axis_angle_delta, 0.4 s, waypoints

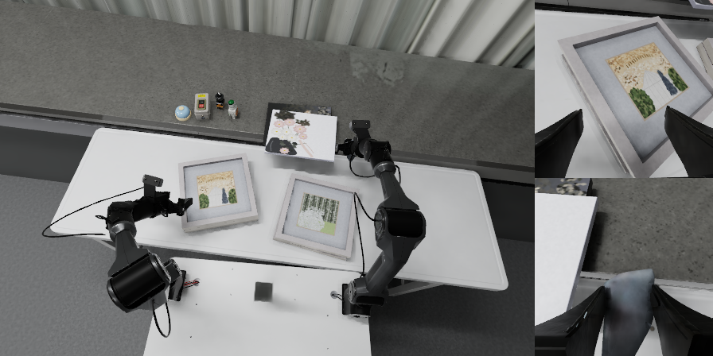R 500 -282 141, 65 1 -76, 4 -100 2, 40. L 246 303 131, 60 -37 -71, -28 -93 24, 85. Camera -110 6 1001, 46 1 -89, 7 -100 2

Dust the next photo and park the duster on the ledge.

right position: -6.9 1.7 -2.8; rotation: -0.25 0.16 0.95 4.9; gripper: 0.0
left position: 0.0 0.0 0.0; rotation: 0.77 -0.24 -0.59 0.1; gripper: 8.5
